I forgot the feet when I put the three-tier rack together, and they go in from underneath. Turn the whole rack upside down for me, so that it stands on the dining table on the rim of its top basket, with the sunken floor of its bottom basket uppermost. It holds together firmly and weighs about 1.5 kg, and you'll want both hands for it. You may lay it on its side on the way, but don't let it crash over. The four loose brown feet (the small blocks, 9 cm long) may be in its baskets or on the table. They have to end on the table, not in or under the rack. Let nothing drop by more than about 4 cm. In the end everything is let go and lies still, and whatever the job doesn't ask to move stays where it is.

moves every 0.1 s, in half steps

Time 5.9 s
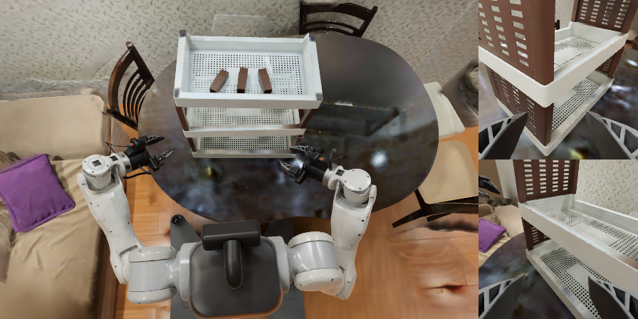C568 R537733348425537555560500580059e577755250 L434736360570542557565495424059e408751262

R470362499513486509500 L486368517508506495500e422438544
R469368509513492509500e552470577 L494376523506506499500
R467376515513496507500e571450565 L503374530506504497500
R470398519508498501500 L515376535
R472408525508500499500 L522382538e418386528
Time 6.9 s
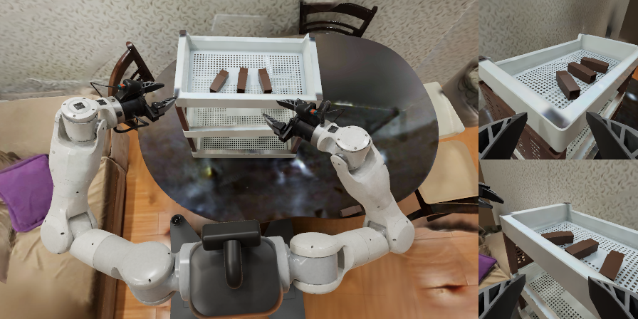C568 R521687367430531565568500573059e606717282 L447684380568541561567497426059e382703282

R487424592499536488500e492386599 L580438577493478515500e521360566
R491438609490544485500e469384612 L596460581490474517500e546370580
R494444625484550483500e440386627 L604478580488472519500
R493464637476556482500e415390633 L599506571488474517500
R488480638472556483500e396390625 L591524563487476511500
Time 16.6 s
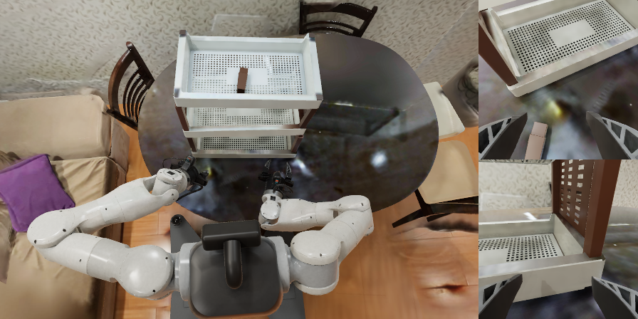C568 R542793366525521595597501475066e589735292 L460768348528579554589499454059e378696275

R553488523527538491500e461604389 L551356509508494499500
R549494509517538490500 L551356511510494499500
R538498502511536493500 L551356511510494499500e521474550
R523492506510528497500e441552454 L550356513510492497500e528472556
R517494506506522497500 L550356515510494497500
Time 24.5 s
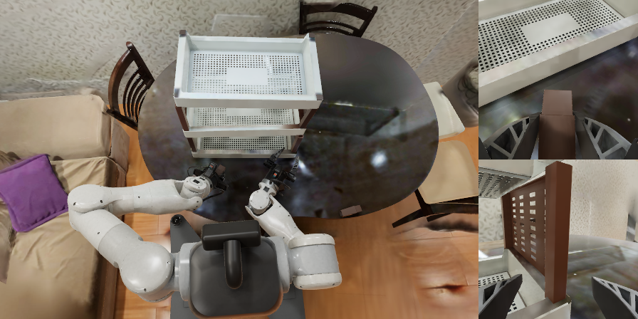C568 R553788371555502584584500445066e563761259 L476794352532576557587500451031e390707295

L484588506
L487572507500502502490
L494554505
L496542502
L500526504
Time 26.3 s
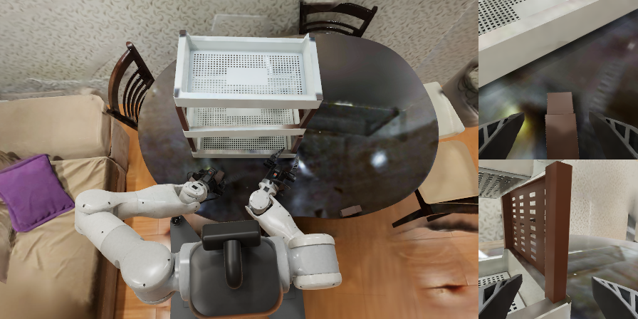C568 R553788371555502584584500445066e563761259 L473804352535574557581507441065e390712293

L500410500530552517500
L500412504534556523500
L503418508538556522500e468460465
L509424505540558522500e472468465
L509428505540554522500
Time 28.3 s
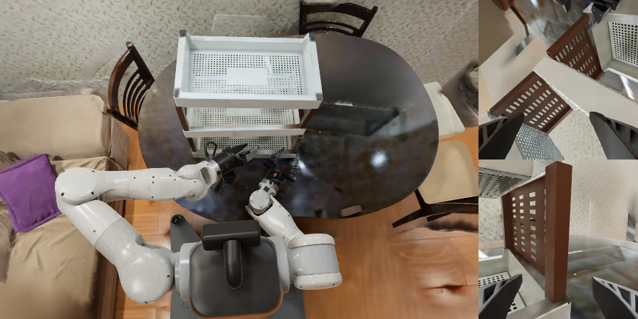C568 R553788371555502584584500445066e563761259 L512735359573527563436561547066e397683302

L626434516565496530500e633476601
L629440519559488528500
L629446523557480531500
L619452522549478529500
L607458522541476528500e667490520
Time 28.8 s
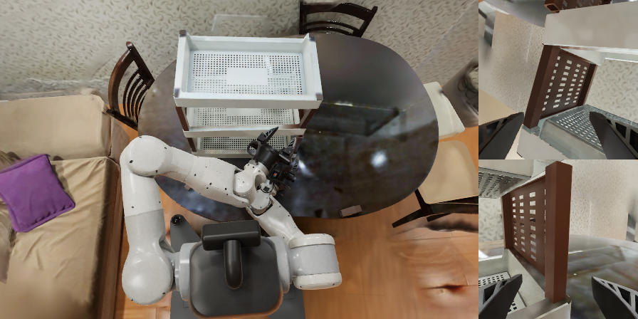C568 R553788371555502584584500445066e563761259 L540723366554510584416514553066e438675320

L587466522532478523500e631506503
L574474517526482516500
L552482513517486512500
L537486506513490509500
L518492502507494505500
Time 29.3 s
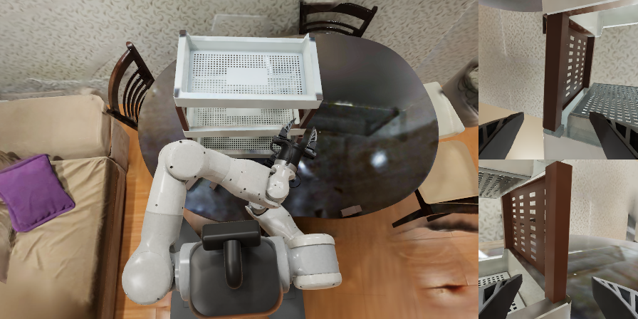C568 R553788371555502584584500445066e563761259 L554718370541500591409495541066e460676320

L510498499
hold
L504498498
L504500496
L504500496
hold
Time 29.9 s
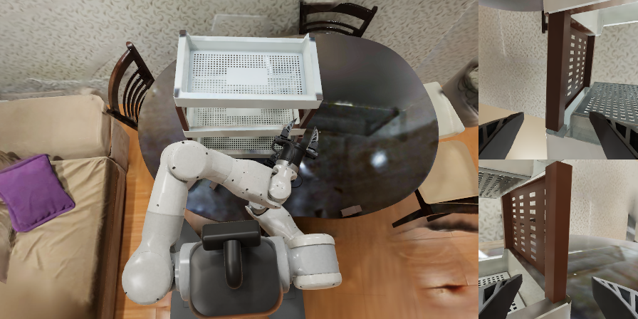C568 R553788371555502584584500445066e563761259 L554718370541500591409494541066e462677319

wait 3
R509500513 L508502517
R521500526 L515504535
R530498541 L521508552500500502500
R535496549e494500521 L524512558502500504500
R533494545e492502519 L519510554e505542506
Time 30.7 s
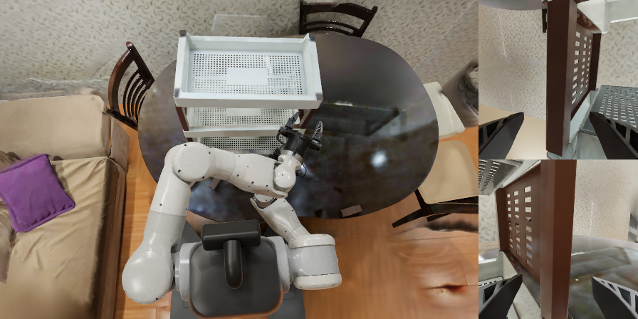C568 R558788379554502584584500446066e563761263 L560719379542499591409492542066e464680320

R523498534 L517510547e503544506
R512500523 L509510533498498500500
R510496515 L504506522
R505496510500500500460 L505502510500500500460
R505498508500500500460 L503502508500500500460
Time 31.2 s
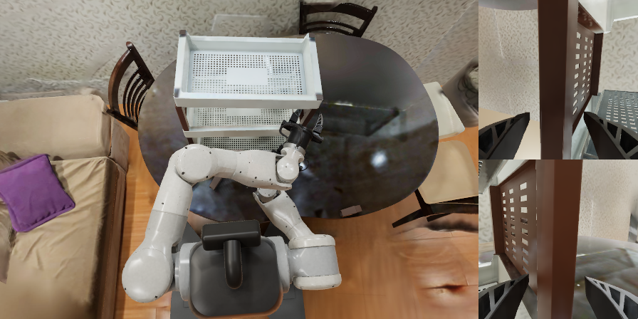C568 R561788384554502584584500446043e563761265 L562720386541500591409491541044e465686320

R505498506500500500460 L502502504500500500460e492518503
R504498504500500500467 L502502500500500500466e492518503
R504498502500500500471 L500502500498500500473
R504498502500500500471 L498502500498500500473
R504498502500500500471 L500502500500500500473
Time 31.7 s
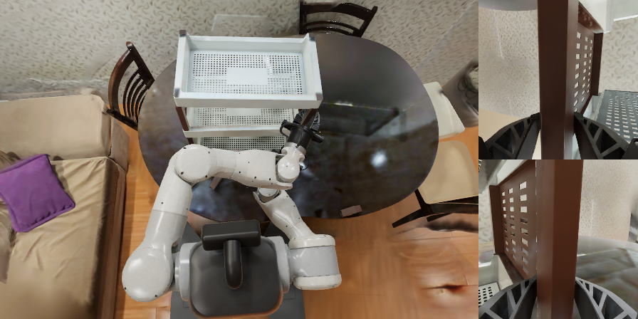C568 R561788384554502584584500446031e563761265 L562720386541500591409491541029e464687320

hold
hold
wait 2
R500486502502502502490 L502488498500500502490
R496472504505502506490 L506476497503500506490
R493452507507500507490 L512456495505500508490
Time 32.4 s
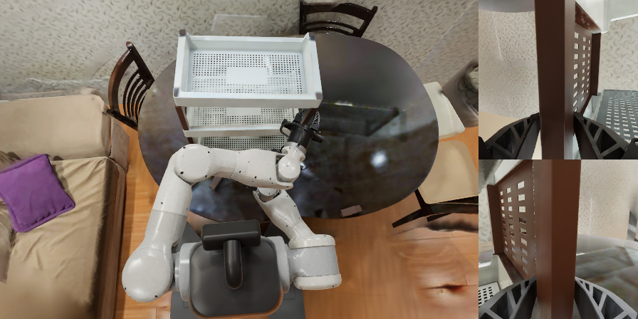C568 R561787384555504583583501445031e563760265 L561718386539501592409488539029e464686320

R487438509509498509490 L515442492507502509490
R491418513506496503490 L516422496504502502490e486484501
R494406517504494496490 L512406501501502492490e480488504
R505386526503488486490 L498390518496498480490
R515374533500484480490e537486504 L491378529496496476490
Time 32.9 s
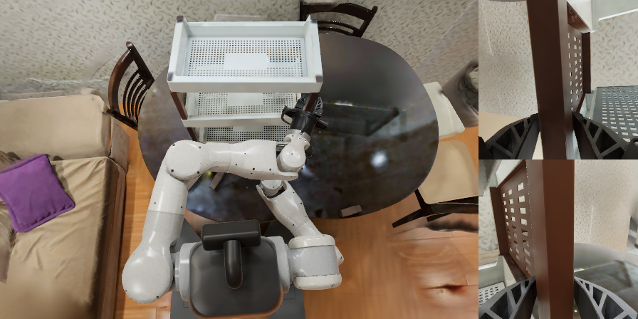C568 R564768387553503585585496447031e569758265 L559700391534501594406492534028e460681321

R518360542500484476490e537484512 L485366536497494472490
R516360539499484474490 L481366534497494472490
R510360543499484474490 L472370537497494470490e486486499
R511356545501484472490 L469368535499494468490e488490499
R505358546501484470490 L461374536501494466490
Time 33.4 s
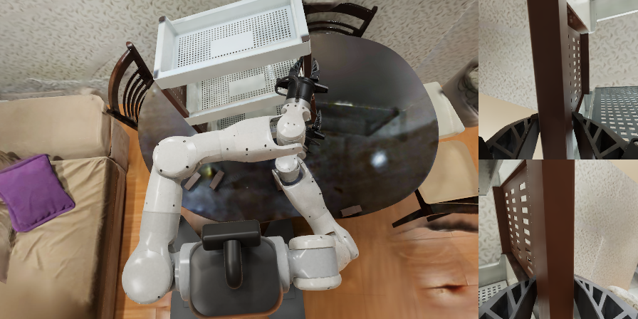C568 R570740396545497589586476456030e579753271 L550675402525499597404514525028e456677321

R503358546501484470490e537464547 L457378534501494466490
R497356547501484468490e531460553 L449380531501494466490
R494356545501486468490 L445384530500494464490
R486358544500486464490 L432392527502494462490
R482356544502486462490 L424398526504494459490
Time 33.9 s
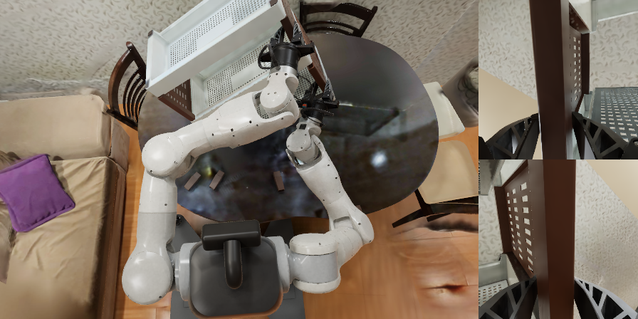C568 R571709407532490594580449467030e588742284 L533653413514497599411543514028e452674320

R472358543504486457490 L410412523504494455490
R466358542504488455490 L401422520505494453490
R456370539503490451490 L391446517505496451490
R451376533505492451490 L387462511507498451490e436546506
R442394524505494451490e501428548 L386488505507498451490e430564503
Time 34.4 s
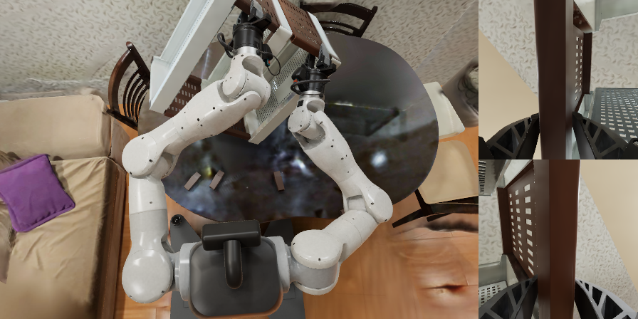C568 R559679418515481597553418476030e595719299 L501644421503494600438578506028e437681321

R437406518505496453490 L388504503507500451490
R429430513506498455490 L394526500508502455490
R423442510506498457490 L395538498508502457490
R420456504506498459490 L401550498508502457490
R418464502506498461490 L405556497508502459490
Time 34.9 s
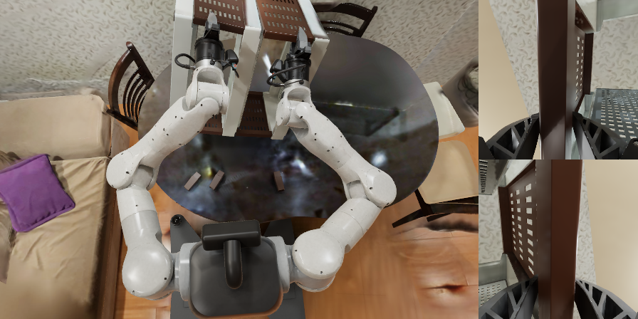C568 R543670422505477597521405477030e593707307 L477656423499493600470595506028e421699318

R407460499506500459490 L403556496508500459490
R399450498506500457490e462454542 L401552496506500457490
R395416494506498459490e454440545 L405522495508502457490e482580462
R393394493508498461490 L409494495508502459490e493564471
R388384489508498461490 L413484493508500457490
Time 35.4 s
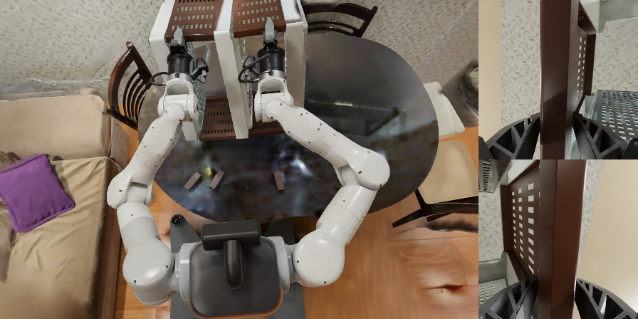C568 R519660423497479598482404479030e583692318 L451672424497494600510599506028e413721308

R384380485510498459490 L417484492508500457490
R376390484510496457490e425424532 L421496492508500457490
R370400483510496455490e416434526 L423508492508500457490
R363428481508496455490 L429532489506498455490
R357444480507496453490 L432552487505498451490
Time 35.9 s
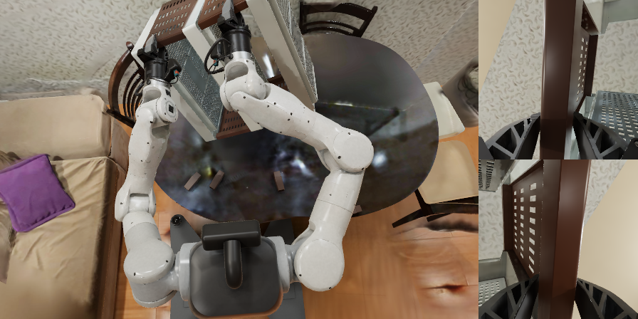C568 R491644422488481598446419478030e565675324 L432679423494494600547588508029e415733301

R353466476507494451490 L444572481505498451490
R351484473507492451490 L452586479505498451490
R360514470507492453490e418482506 L465604475503498453490
R366530465508490455490e422494506 L475612474503498453490
R376554466506490457490 L487618473504496457490e578564436
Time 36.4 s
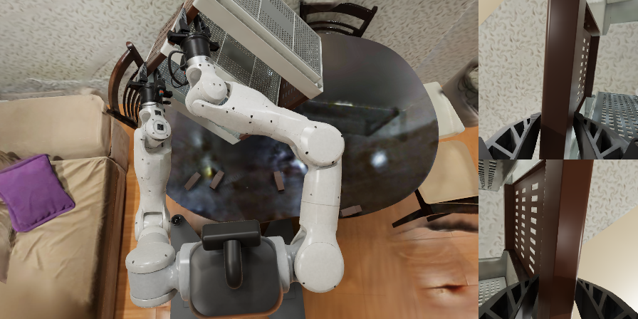C568 R461650419478487597419447475031e546668325 L421706418487496599578561513029e427750287

R386566465506490459490 L497622472502496460490e582554436
R394574460506488463490 L507620471504496461490
R399580458507486465490 L511618471504496463490
R409592459507488465490 L519622472505496465490
R415598458507488465490 L526620473505496467490
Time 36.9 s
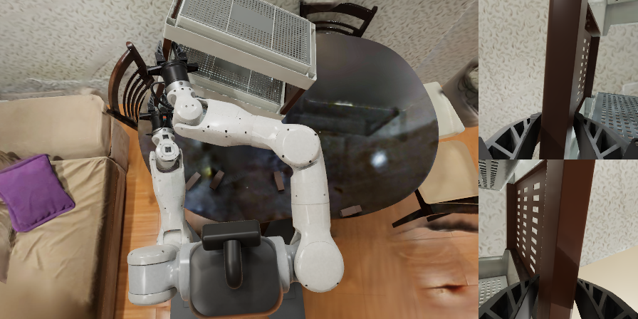C568 R441672412470494595408476469031e535671326 L420738410479499598592533520029e444759272

R421602456505486467490e462538506 L530618475505496469490
R427606455505486469490e466544505 L532614477505498469490
R437606456503488474490 L534608481505498471490
R444602457504488476490 L534600483504496476490
R450586459504488480490 L535580488506498479490
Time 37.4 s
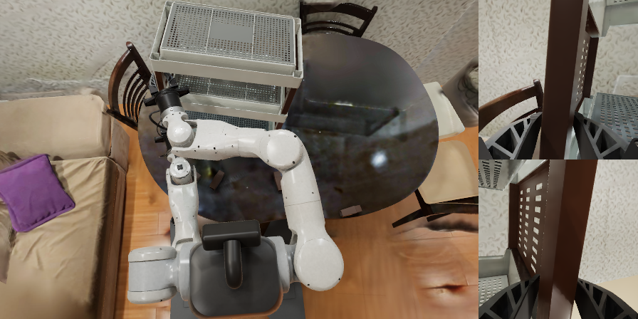C568 R430699406463500593407500463031e527679326 L424768404473502596596510526029e454761264

R463546470503490490490e482520500 L528536497505500487490e508500497
R465542471503490490490 L528530499505500489490
R467544473505490491490 L530532501507502491490
R467556473503492490490 L532544501505504489490
R474544478502492496490 L524530504503504494490
